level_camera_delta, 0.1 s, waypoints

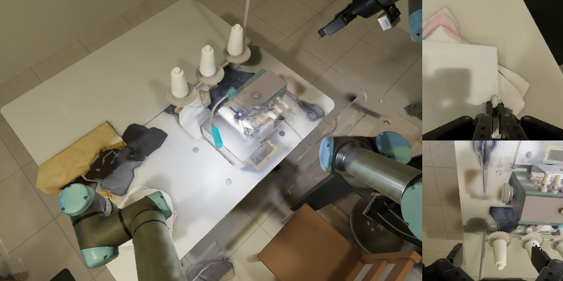R 347 555 642, -33 88 34, -70 1 -72, 88. L -319 929 146, 0 100 1, -98 0 -22, 8. Camera 975, 0 90 43, 100 0 0

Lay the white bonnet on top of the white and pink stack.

L496508500500501500492
